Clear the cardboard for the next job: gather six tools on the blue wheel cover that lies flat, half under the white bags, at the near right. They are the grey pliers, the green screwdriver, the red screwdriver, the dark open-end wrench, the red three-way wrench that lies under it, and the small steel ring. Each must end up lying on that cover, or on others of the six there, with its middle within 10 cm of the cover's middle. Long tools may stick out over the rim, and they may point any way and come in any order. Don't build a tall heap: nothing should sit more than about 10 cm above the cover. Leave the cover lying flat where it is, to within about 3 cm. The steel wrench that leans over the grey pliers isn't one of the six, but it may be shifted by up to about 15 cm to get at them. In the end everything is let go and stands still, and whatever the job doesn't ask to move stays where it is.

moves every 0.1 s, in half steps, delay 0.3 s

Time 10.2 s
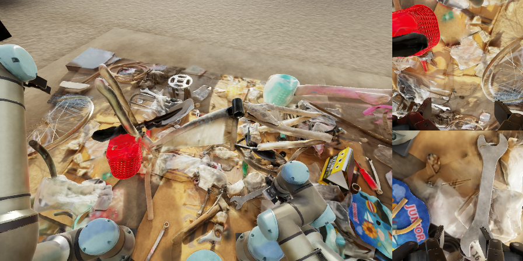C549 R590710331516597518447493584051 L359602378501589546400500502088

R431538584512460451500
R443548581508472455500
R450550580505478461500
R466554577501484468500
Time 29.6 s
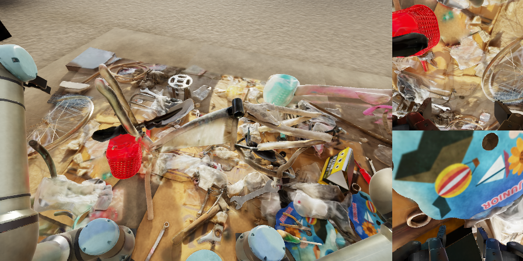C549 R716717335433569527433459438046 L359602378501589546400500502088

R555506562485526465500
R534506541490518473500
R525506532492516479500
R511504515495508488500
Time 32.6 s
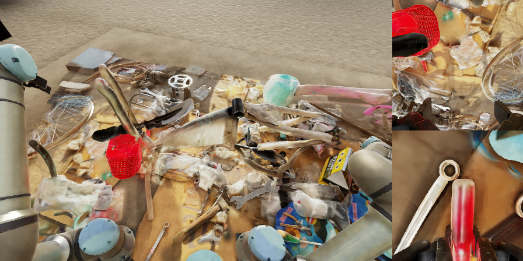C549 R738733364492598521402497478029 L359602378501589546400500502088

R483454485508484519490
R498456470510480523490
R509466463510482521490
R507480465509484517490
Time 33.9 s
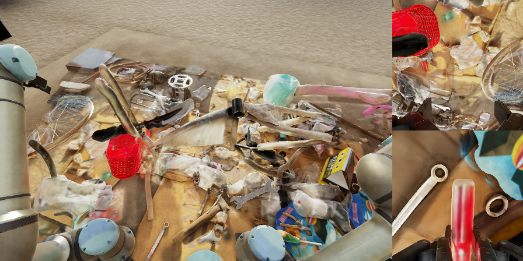C549 R734722358472593525409482462029 L359602378501589546400500502088

R488482399522464518490
R472490402519464514490
R448498404517464509490
R434498403514462505490
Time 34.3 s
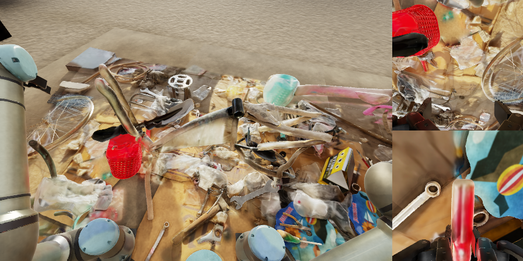C549 R735718347458586530417478448029 L359602378501589546400500502088

R416498413512466495490
R413492421511472489490
R402490434512480481490
R397490438510482477490
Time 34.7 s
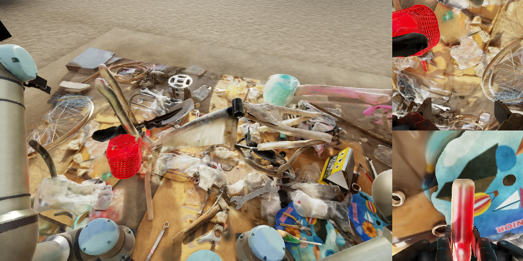C549 R725718327445579526436480426029 L359602378501589546400500502088

R383488446510486471490
R379488448509488469490
R371488450511492467490
R371488450511492465490
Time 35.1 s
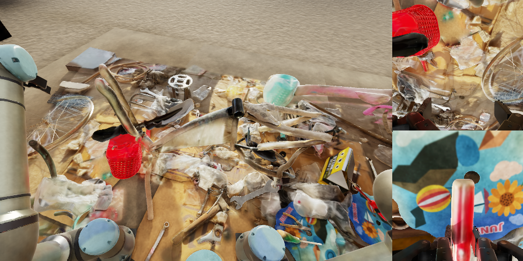C549 R707717315451584525445493417029 L359602378501589546400500502088

R368494453513494465490
R368500457513494465490
R372514462511494467490
R379522468511494467490
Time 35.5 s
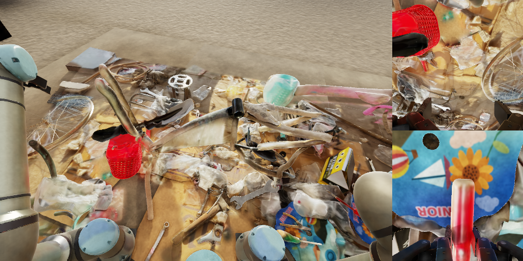C549 R686715307466590528449507414029 L359602378501589546400500502088

R390546475512494471490
R398562480514494475490
R429570490511496483490
R458564498507498489490
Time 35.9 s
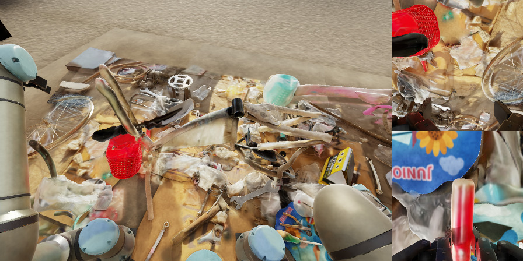C549 R660718299487593534457526413029 L359602378501589546400500502088

R484548501
R492536501
R498516500
R498508500
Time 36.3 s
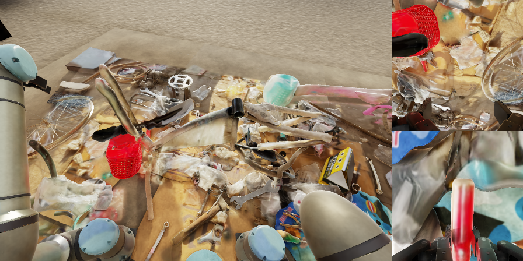C549 R648730297496592540463536414029 L359602378501589546400500502088

hold
hold
R498500500500500500514
R500500500500500500511
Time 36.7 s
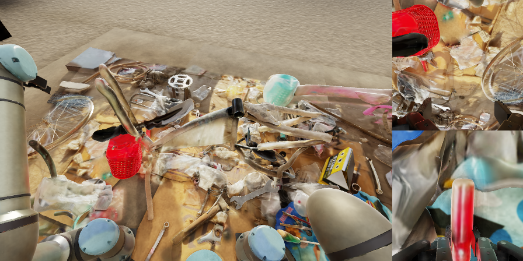C549 R648733297496592540463536414029 L359602378501589546400500502088

R500482496500500500511
R501464490
R503442486
R504434482
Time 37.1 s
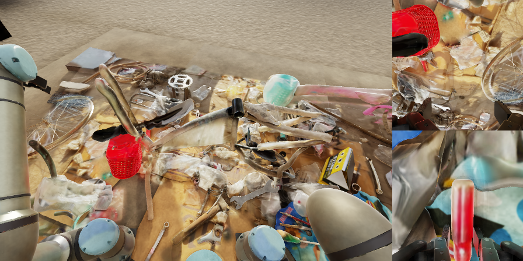C549 R647733297496592540463536414038 L359602378501589546400500502088

R503454488
R501480494
hold
hold
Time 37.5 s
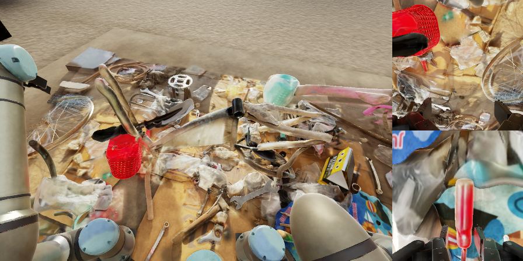C549 R647724294496592540463536414039 L359602378501589546400500502088

R519496508496504502483
R534490517494508502483
R565480533488516505484
R582476541485520507500
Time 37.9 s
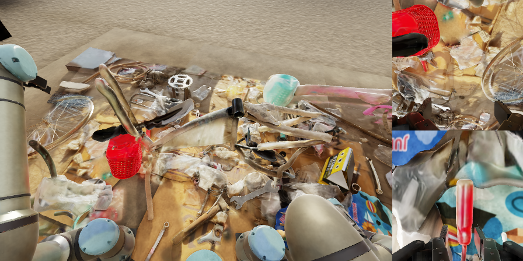C549 R648723294496592540462536414039 L359602378501589546400500502088

R599472552483526509500
R601476556483528507500
R604484566481528508500
R604492572481528510500
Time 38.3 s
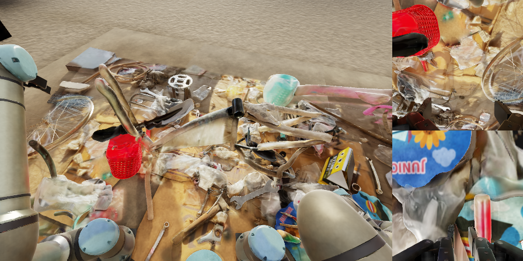C549 R660719300497594533453528416022 L359602378501589546400500502088

R603500578481528510500
R601504580481528510500
R601510584479528510500
R601510586479528510500
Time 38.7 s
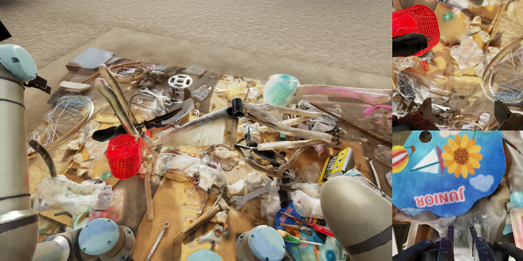C549 R679716312496597523437515424022 L359602378501589546400500502088

R597512586481530508500
R595512584481530508500
R583516575484528505500
R574518568486524505500
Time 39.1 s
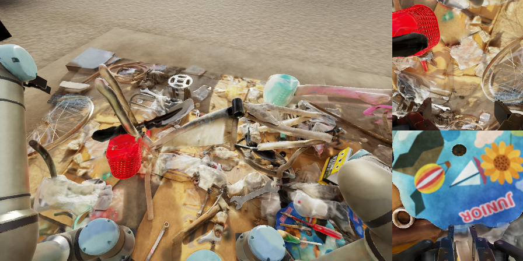C549 R698717328494599511424502436022 L359602378501589546400500502088

R552516552490520503500
R542514543492518501500
R520508520496510498500
R509506509
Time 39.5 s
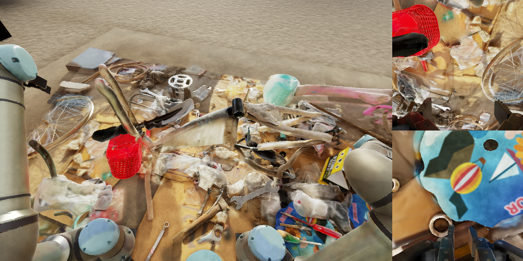C549 R711719340492600503415494448022 L359602378501589546400500502088

hold
hold
hold
R517518507496510498500
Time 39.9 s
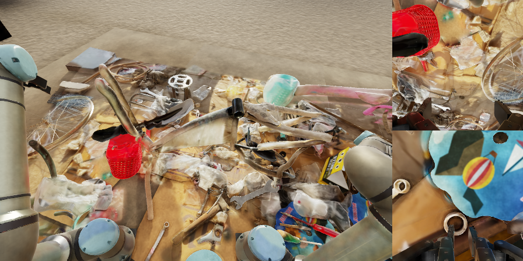C549 R716721346492600501411493455022 L359602378501589546400500502088

R533534515492518497500
R534554517492518495500
R519562514496512496500
R505554508498506498500
R500538506
R498518502
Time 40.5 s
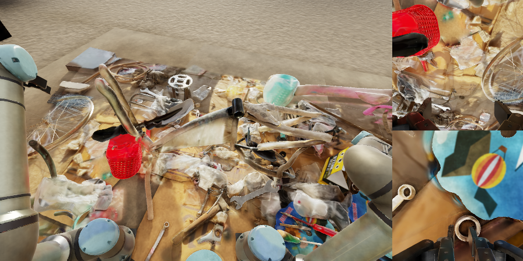C549 R721727348494600497407493464022 L359602378501589546400500502088

R498508500
hold
hold
hold
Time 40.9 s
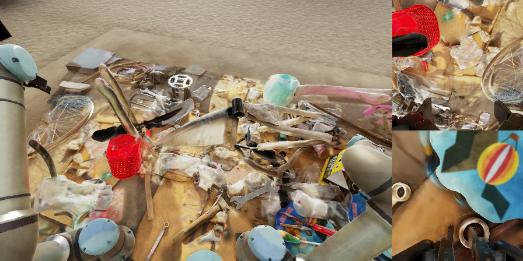C549 R721734349494600497406493465022 L359602378501589546400500502088

hold
R500502500500500500478
R500502500500500500478
R500502500500500500480
R500502500500500500492
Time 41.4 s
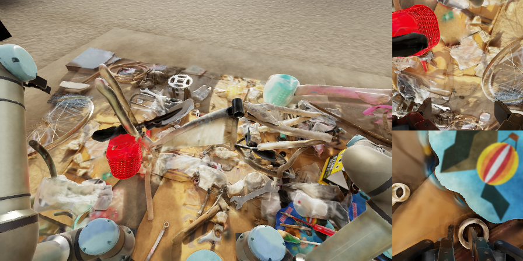C549 R721734349494600497406493466022 L359602378501589546400500502088

R500502500500500500492
R500502500500500500492
R506484505
R511468513
R519452514495506510492
R521448510490512521492
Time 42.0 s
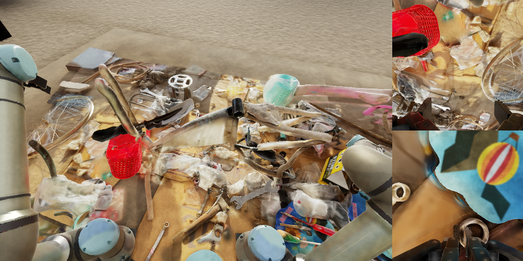C549 R721734349494600497406493465009 L359602378501589546400500502088

R513456493482520530492
R500470476479522534492
R491484469480520528492
R490488473486516521492
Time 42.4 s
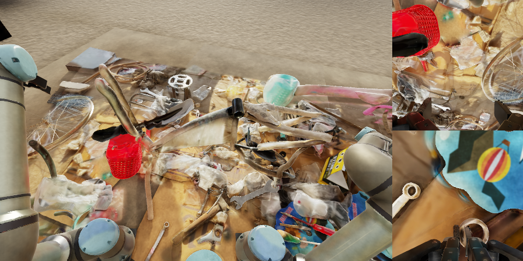C549 R724726351486599493406484470009 L359602378501589546400500502088

R491494485493510509492
R498496494498504504492
hold
R502496500
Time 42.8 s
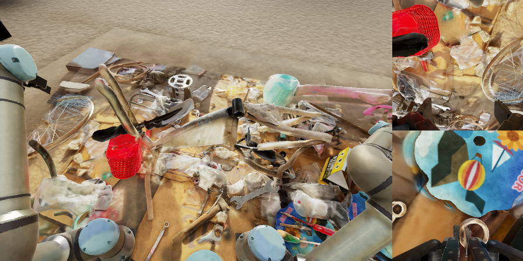C549 R723723346469594484407466484009 L359602378501589546400500502088

hold
hold
hold
hold
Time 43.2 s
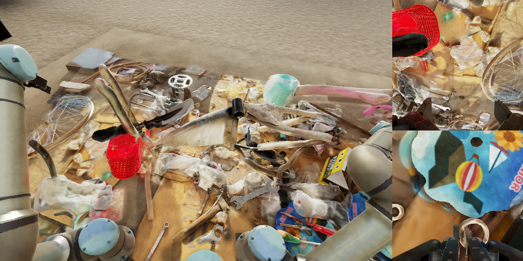C549 R723723346468593484407465485009 L359602378501589546400500502088

R489494483495506508492
R477490468489512515492
R455486442484520521492
R440486425482524522492
R420484412487524513492
R416480413492522505492
R409482417500520494492
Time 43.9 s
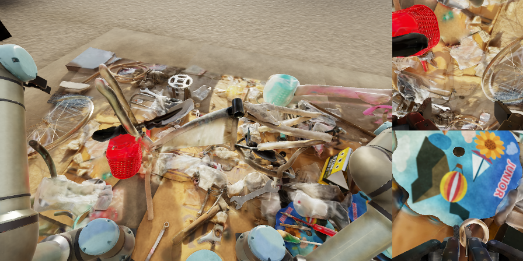C549 R717721339457588481410456496009 L359602378501589546400500502088

R407484421501518490492
R401488424505518484492
R400490426504516482492
R398492428506516479492
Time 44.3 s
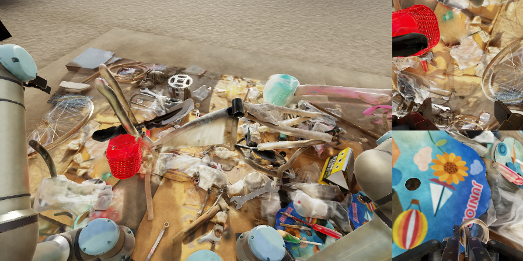C549 R701718323452586483412453510009 L359602378501589546400500502088

R398492430506514479492
R402496434506514477492
R403498440506514477492
R395508441506516475492
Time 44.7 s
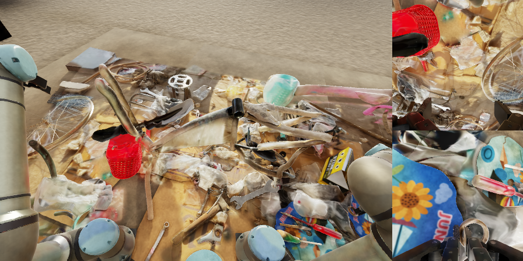C549 R682717309461592491409463518009 L359602378501589546400500502088

R384514437506518475492
R383528440506518473492
R387538447504516476492
R415550465502512480492
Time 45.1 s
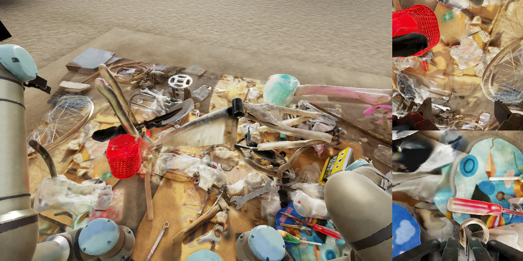C549 R666717299472596497407474525009 L359602378501589546400500502088

R440556479501510486492
R471554492501506492492
R484550495501504494492
R496538498
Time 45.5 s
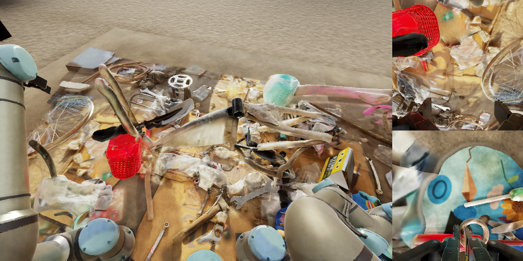C549 R644725289488599502407488535009 L359602378501589546400500502088

R496530498
R500514500
R500506500
R500500500
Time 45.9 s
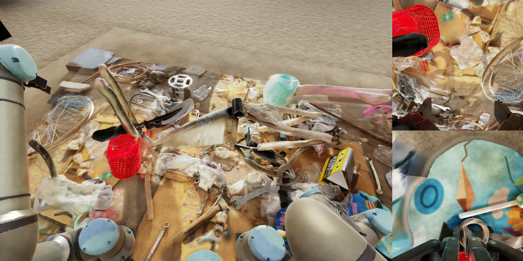C549 R641734288492600503407491537009 L359602378501589546400500502088

R500500500
hold
R498496498
hold
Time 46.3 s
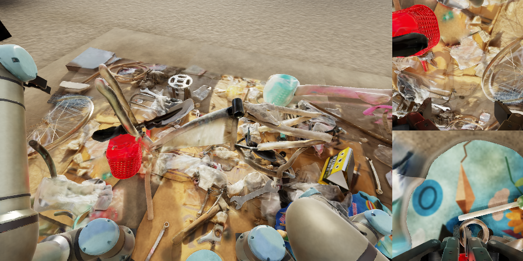C549 R641734287492600503407491537009 L359602378501589546400500502088

hold
R500500500500500500514
R500500500500500500511
R500488500500500500511
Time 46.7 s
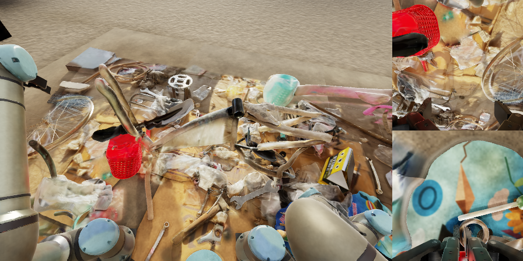C549 R640734287492600503407491537009 L359602378501589546400500502088

R502478500
R504458500
R504446500
R504442500
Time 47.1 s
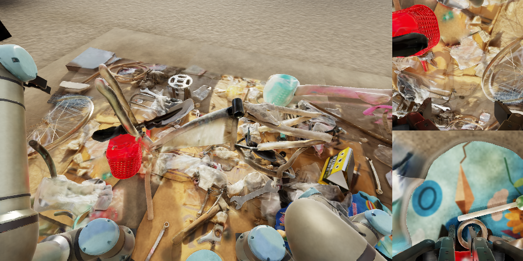C549 R640733287492600503407491537020 L359602378501589546400500502088

R504448500
R502470500
R502486500
hold
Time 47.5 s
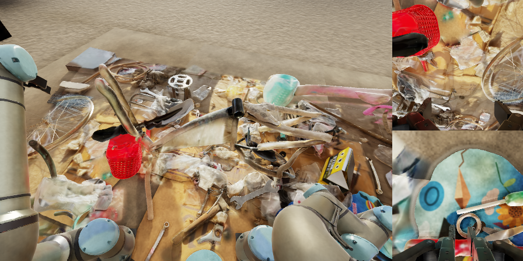C549 R641724287492600503407491537020 L359602378501589546400500502088

hold
R506496501
R519486508498496496500
R540470517497492490500
R561450529495488484500
R580432540492486479500
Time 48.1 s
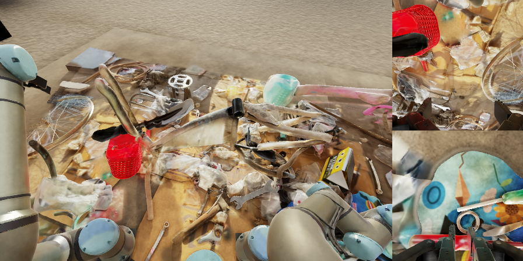C549 R642721287492600503407492537020 L359602378501589546400500502088

R595412552490482475500
R608392565490478471500
R615368579491476467500
R618346591491476463500
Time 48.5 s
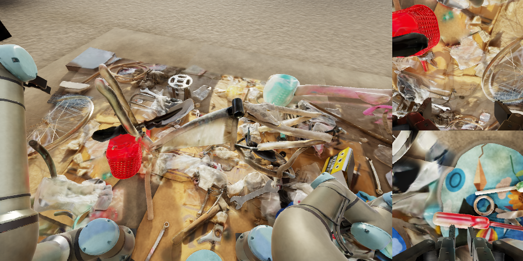C549 R653711293503600499405503530020 L359602378501589546400500502088

R615322603491476459500
R610300613490476455500
R598278620490476453500
R583258624492476451500
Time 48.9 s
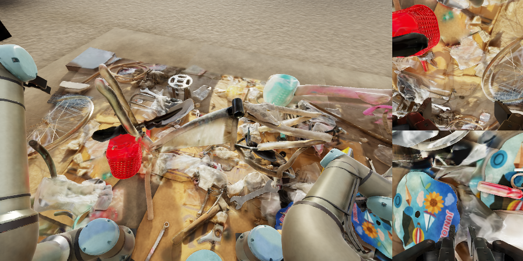C549 R675686308525597495404526514020 L359602378501589546400500502088

R565238625494478448500
R544224621498480446500
R523212610500484446500
R500204596502486448500
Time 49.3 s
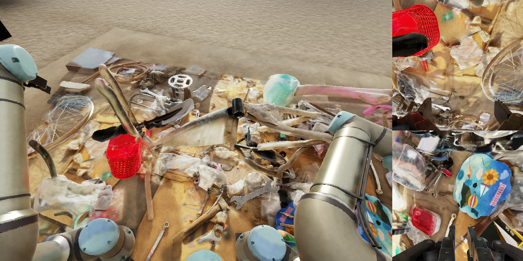C549 R692644330554584496416554498020 L359602378501589546400500502088

R479200580506488449500
R461204559508490451500
R447212535510494453500
R435222509512498455500
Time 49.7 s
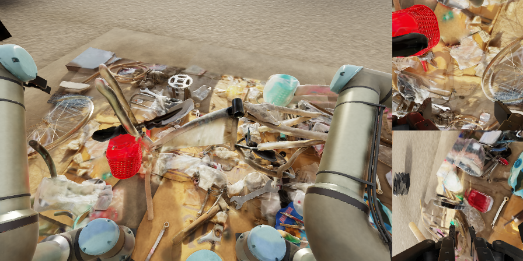C549 R696591349580560503440579491020 L359602378501589546400500502088

R426238484515500459500
R424258460517502462500
R427280440519504466500
R429304422520504472500
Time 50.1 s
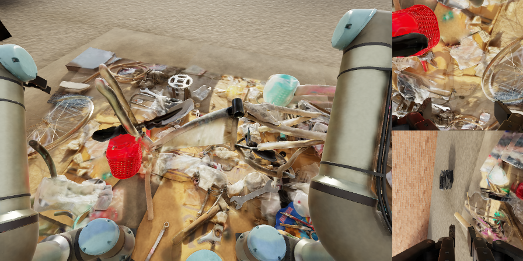C549 R686537355594533509467594496020 L359602378501589546400500502088

R436330409520506476500
R445356398520508480500
R455382393519508482500
R465404391519508486500
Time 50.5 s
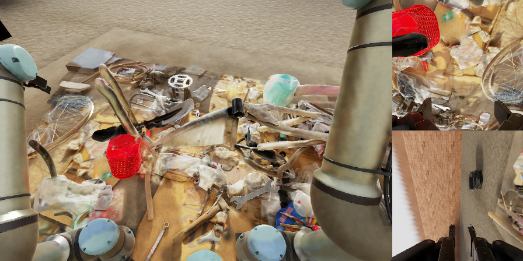C549 R674501345599514509485599507020 L359602378501589546400500502088

R473424394517508491500
R482442401517508493500
R487458413514506495500
R492470426512506497500
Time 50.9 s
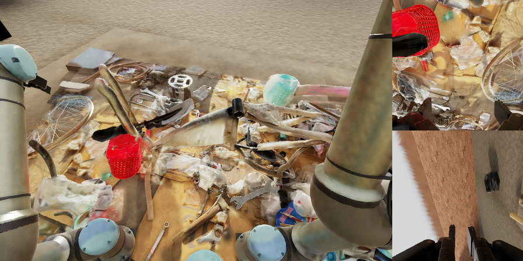C549 R664476323600501505498598521020 L359602378501589546400500502088

R497480436508504499500
R499488458506504500500
R500494474
R501498488
